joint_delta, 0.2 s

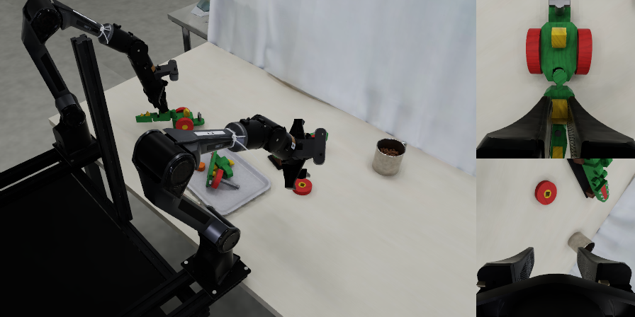R joints -18 61 -34 -2 27 63, 284 -315 186, 65 -3 -76, 69 46 56, 56. L joints -15 83 -37 -9 35 25, 252 212 93, 23 -15 -96, -55 -83 0, 14. Camera -424 -796 967, 52 52 -68, 71 -70 0

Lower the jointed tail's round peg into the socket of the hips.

R500500500500500500501 L499511508501480496486
